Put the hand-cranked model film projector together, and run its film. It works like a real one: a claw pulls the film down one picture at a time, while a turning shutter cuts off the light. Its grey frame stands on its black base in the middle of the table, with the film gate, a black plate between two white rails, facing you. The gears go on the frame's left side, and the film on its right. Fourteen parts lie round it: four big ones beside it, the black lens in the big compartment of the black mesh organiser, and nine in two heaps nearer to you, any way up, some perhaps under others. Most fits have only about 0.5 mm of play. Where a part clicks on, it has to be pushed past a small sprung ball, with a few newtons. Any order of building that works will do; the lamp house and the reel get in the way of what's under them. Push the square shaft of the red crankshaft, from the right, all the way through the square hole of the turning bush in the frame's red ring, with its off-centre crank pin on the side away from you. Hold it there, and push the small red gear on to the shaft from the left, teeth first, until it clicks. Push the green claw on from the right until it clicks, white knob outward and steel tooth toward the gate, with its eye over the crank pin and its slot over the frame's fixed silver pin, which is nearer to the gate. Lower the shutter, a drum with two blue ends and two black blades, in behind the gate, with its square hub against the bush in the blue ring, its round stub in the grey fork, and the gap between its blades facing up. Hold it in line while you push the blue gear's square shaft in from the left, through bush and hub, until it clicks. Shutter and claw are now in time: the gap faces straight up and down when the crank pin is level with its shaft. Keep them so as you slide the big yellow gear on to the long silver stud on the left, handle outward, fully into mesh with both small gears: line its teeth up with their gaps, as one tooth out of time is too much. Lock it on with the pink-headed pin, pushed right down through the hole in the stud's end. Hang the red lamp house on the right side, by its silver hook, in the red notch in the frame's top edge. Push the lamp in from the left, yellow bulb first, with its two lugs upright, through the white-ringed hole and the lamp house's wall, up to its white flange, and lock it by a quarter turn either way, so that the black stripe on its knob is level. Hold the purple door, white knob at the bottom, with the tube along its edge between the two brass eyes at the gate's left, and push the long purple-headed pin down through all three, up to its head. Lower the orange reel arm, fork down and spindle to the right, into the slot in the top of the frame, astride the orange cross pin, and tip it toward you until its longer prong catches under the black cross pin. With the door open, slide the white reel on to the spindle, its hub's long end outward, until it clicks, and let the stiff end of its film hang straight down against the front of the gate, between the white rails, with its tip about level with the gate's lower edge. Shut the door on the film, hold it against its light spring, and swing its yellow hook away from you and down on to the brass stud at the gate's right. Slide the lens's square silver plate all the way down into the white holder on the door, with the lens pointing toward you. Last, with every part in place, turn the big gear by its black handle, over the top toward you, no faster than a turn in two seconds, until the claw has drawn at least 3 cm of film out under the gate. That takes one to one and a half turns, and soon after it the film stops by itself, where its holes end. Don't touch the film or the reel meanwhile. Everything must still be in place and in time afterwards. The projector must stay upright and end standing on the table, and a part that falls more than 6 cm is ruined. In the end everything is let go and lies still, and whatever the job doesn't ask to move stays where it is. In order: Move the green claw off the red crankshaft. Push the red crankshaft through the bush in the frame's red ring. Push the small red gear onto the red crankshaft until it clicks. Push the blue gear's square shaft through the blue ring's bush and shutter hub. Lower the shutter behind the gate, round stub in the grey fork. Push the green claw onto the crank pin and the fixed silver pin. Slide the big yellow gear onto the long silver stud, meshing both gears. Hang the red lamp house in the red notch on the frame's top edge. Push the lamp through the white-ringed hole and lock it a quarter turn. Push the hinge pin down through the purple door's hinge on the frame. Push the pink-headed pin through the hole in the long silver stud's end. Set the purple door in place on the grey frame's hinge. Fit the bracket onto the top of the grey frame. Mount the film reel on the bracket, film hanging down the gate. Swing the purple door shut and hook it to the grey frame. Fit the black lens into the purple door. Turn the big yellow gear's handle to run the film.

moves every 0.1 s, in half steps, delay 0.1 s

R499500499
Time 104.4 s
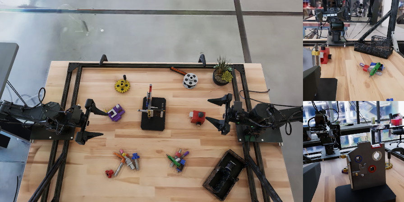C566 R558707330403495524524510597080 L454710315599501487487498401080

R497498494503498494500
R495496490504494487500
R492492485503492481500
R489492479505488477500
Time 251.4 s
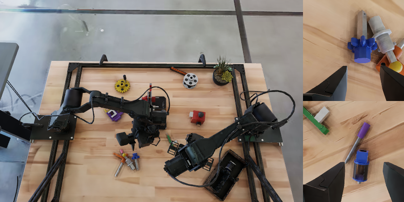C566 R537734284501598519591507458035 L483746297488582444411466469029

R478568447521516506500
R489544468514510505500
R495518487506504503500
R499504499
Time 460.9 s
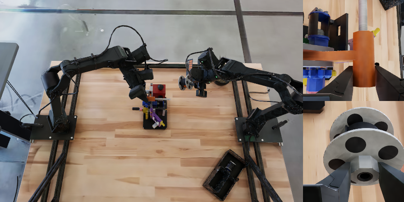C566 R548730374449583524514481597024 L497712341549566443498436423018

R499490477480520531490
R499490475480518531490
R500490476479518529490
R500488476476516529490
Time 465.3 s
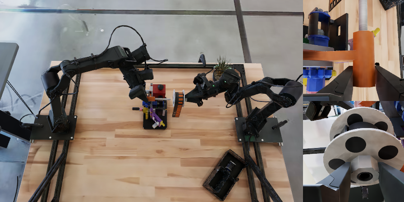C566 R535709342407496464499600491024 L497712341549566443498436423018

R491498495497498500490
R491498495
R494498497
hold
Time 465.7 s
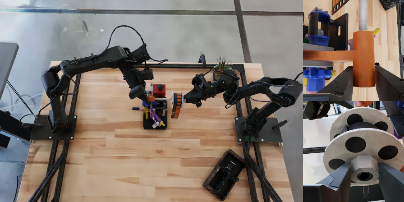C566 R534709341407495463499599490024 L497712341549566443498436423018

hold
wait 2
R497500500
R496500502
R490500502497500500490
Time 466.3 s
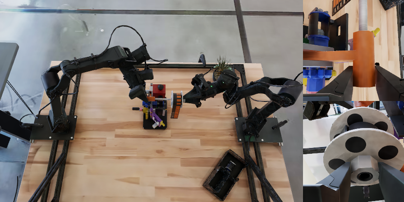C566 R533709342407495463499599490024 L497712341549566443498436423018

R485500502
R480500501
R479500502
R477500501
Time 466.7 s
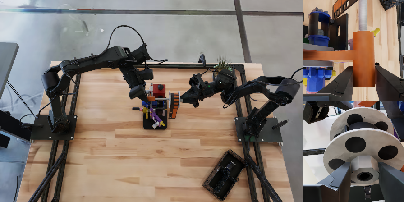C566 R530709342407495463499599489024 L497712341549566443498436423018

R475498501
R475498501
R477498501
R485500502
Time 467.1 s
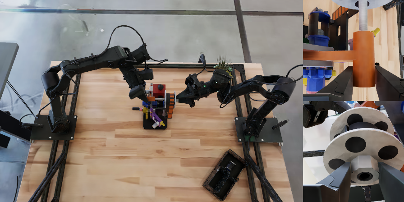C566 R526709342407495463499599489024 L497712341549566443498436423018

R486500501
R483500501
R485500502
R486500501
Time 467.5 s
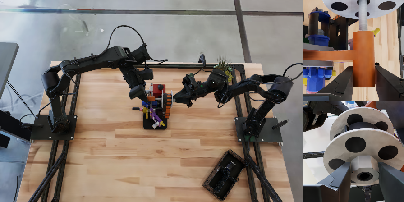C566 R523709342407495463500599489024 L497712341549566443498436423018

R486500501
R486500501
R489498500
R489500500
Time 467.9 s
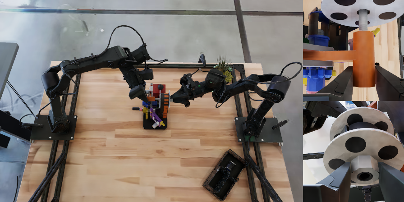C566 R520709342407496463500599489024 L497712341549566443498436423018

R489500500
R490500502
R490500502
R489500500
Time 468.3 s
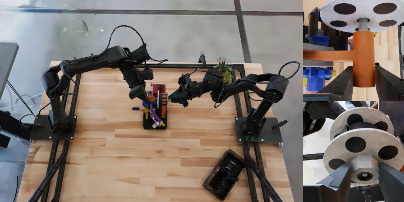C566 R518709342407496463500599489024 L497712341549566443498436423018

R492500500
R494500500
R492500500
R490500502
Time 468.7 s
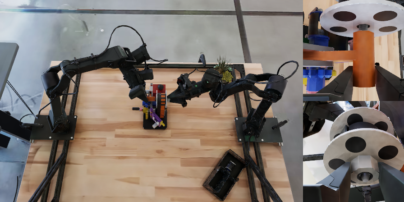C566 R517709342407496463500599489024 L497712341549566443498436423018

R489498500
R489500500
R493500499
hold
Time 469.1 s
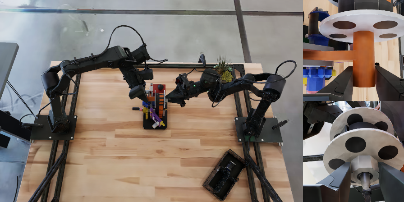C566 R515709342407496463500599489024 L496712341549566443498436423018

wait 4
R497498500504500501490
R497500500508500500490
R497500500511500500490
R497500500513502501490
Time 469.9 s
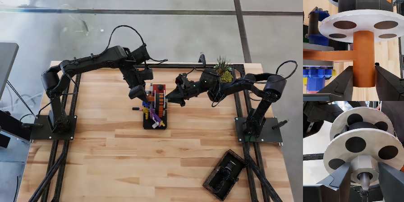C566 R515709342407498463500600494024 L496712341549566443498436423018

R499500499511502500490
R499500499511500500490
R499500501506500500490
hold
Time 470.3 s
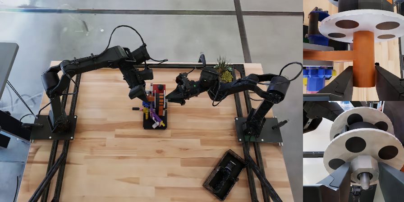C566 R515709342407500463500600501024 L496712341549566443498436423018

hold
hold
R497500500500500500514 L500500500500500500514
R497500500500500500510 L500500500500500500513
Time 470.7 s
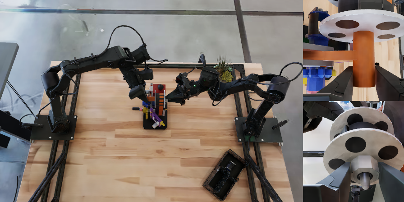C566 R515709342407500463500600501024 L496712341549566443498436423018

R497502500500502500508 L500500500500500500511
hold
hold
hold
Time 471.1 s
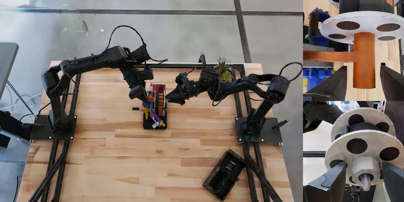C566 R515709342407500463499600501033 L497712342549566443498436423029

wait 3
R512502505 L495492506
R522502509 L488484513
R519504506 L489488512
R516500501 L486488509
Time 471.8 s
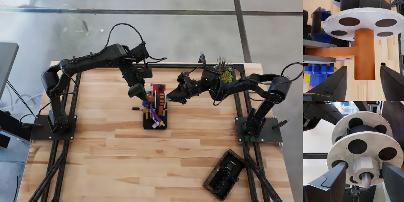C566 R518709344407500465499600501033 L495710344549567444499436423029

R518498501500500497500 L480488506
R523498502500502494500 L475484507
R523500502498504493500 L475486507
R521500492498506490500 L479502505506500497500
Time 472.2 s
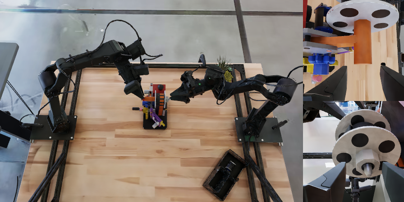C566 R521708344406502466501600501033 L491708345549566444499436423029

R519500485498510487500 L483520504511500494500
R516500482499512486500 L486528503512498492500
R516500482499512486500 L487528505514498491500
R514502488498508490500 L492518503510498493500
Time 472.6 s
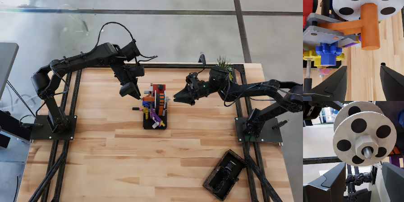C566 R525708342405509472510600500033 L488711345552568448496441419029

R514508488498508487500 L496518504511498494500
R516512485501510484500 L499524504514498491500
R518514484502510483500 L497530506515498489500
R518514487502510483500 L497528506515498489500
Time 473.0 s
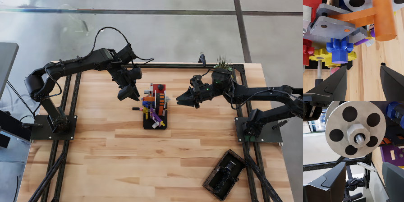C566 R528709339404518478519598500033 L487716346557569455494449414029

R514514488502508483500 L496528504515498489500
R508518488503508481500 L495528506516498488500
R504516490505508483500 L493530505516496488500
R502514491505508483500 L496526504516496488500
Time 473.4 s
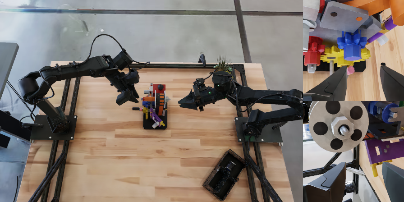C566 R530712336406530484531595501033 L486721347562569463492459409029

R498514493506508481500 L493526505515496487500
R493514493509508481500 L489526503515496487500
R488514492509506481500 L486528503515494487500
R490510493506506484500 L490522502514496488500
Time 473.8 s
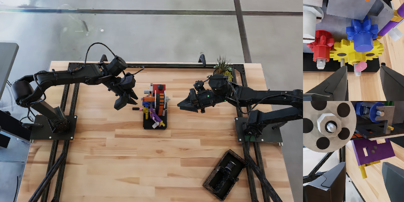C566 R529715335411544491544590505033 L483728348570566474491471405029

R490510493508506483500 L487520502514496488500
R487510493511504483500 L483520501515494487500
R483510492512504481500 L482522499516494485500
R487510493509504484500 L486518501514494488500
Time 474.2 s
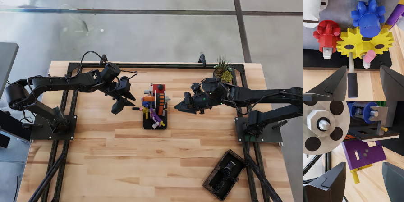C566 R527717333416555497554583509033 L480732348577562483493482402029

R490508491511502485500 L484516499514494488500
R493508490515504484500 L481518497514494488500
R491508486516502482500 L479520497514494488500
R494508492512502487500 L486512501509496490500
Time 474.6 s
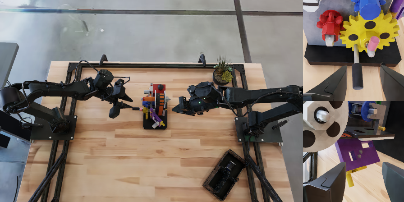C566 R525718332422563503562577515033 L477735348582557491495491401029

R495504493509502490500 L489516500507498493500
R497502494509502490500 L489520498505498494500
R497502492509500490500 L486526498505498494500
R497504492509500490500 L487528499505496494500
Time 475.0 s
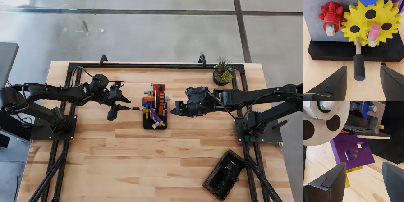C566 R524719330428568510569570520033 L474739348585553495497497400029

R497504492512500490500 L487528499507496493500
R498502493510500493500 L491520498504498496500
R498500490516500488500 L496508499
R498498485526500481500
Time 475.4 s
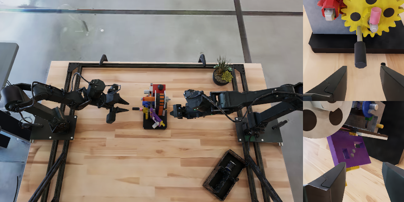C566 R524719329432572515573563526033 L473742347587550498498500400029

R499494477533498476500
R501490479533498479500
R499490480533498482500
R498492482535496483500
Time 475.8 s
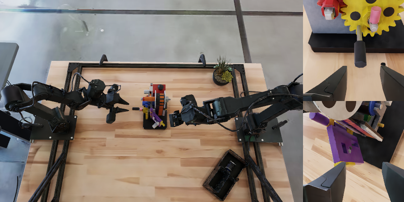C566 R523717325442576530580546539033 L473742347587550498498500400029

R496496483538494483500
R495500482538494483500
R492504485536494484500
R491508486532494486500
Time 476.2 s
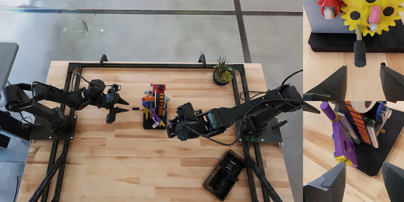C566 R522716321448572546582526552033 L473743347587550498498500400029

R493508490522494491500
R494508489521496492500
R494506489521496492500
R494506489521494492500
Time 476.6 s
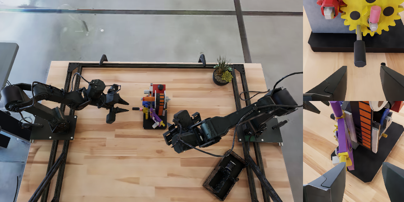C566 R521718319451566556581511558033 L473743347587550498498500400029

R495506493514496494500
R494506492513496495500
R495504490513496495500
R497504492515496495500
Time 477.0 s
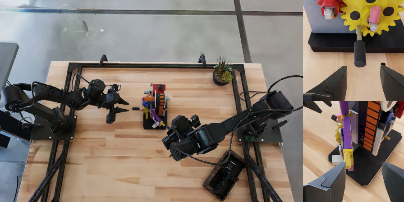C566 R520718318451562561579501561033 L473742347587550498498500400029

R495504490514496494500
R497504492513498495500
R497504494510498495500
R497504494510498498500
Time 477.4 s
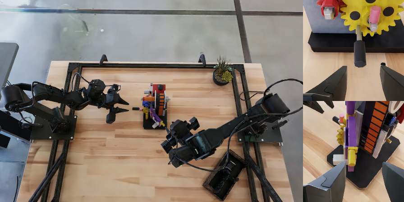C566 R519719316452558566577493563033 L473742347587550498498500400029

R497502492511496497500
R497502492511496497500
R495502490511496497500
R497502492511498497500
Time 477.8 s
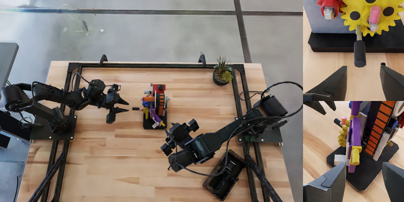C566 R518719314451553569576487564033 L473742347587550498498500400029

R498502490510498495500
R497502492510496495500
R498502496507498498500
hold
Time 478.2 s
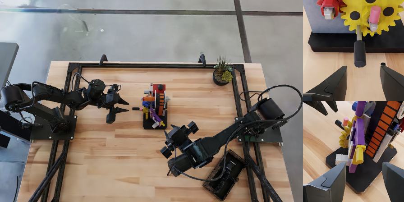C566 R518719313451550571574481564033 L473742347587550498498500400029

hold
R501504499
hold
hold
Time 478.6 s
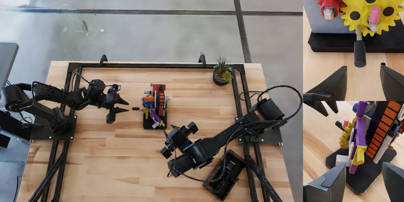C566 R518719313450549572574481564033 L473742347587550498498500400029

hold
hold
R495506506499500499489
R491508510500500500489
R489510515500500500493
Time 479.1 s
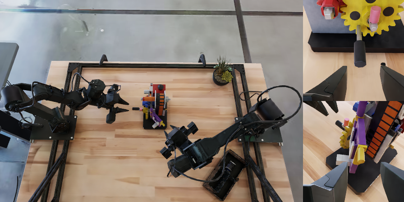C566 R517720313451549572574481564027 L473742347587550498498500400029

R491510513
R495506509
R495506506
R493506507
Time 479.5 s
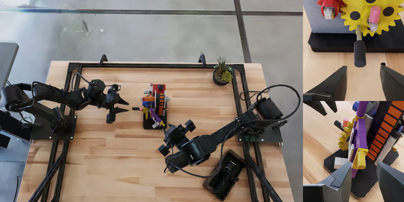C566 R516722316451549572574481564023 L473742347587550498498500400029

R493506507
R495506509
R495504509
R496504507
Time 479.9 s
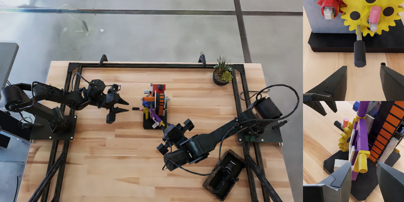C566 R514723317451550571574481564023 L473742347587550498498500400029

R496504507500502500500
R495506506
R494504503
R496502504
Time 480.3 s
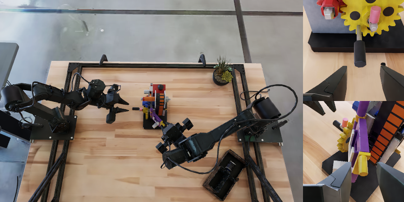C566 R514724318451550572575481564023 L473742347587550498498500400029

R496502504
R495504506
R496504507
R496504507
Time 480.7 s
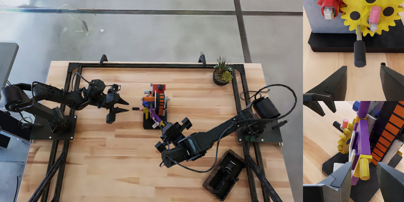C566 R513725319451550572575481564023 L473742347587550498498500400029

R496504507
R497502503
hold
hold
